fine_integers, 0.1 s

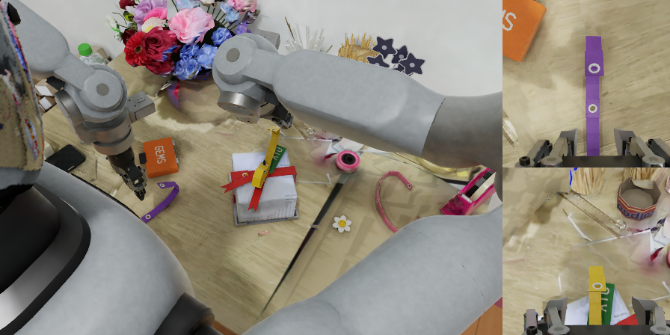R 482 33 247, 49 11 -87, 22 -97 0, 61. L 251 236 117, 0 0 -100, -28 -96 0, 35. Camera -14 -225 848, 50 31 -81, 52 -85 0
48172,3251,24686,-29641,-3375,-7938,6117,25127,23575,11716,31106,-4369,-39,3543

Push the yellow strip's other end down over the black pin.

48696,3390,23797,-29869,-3415,-7200,4454,25105,23593,11705,31110,-4363,-35,3462
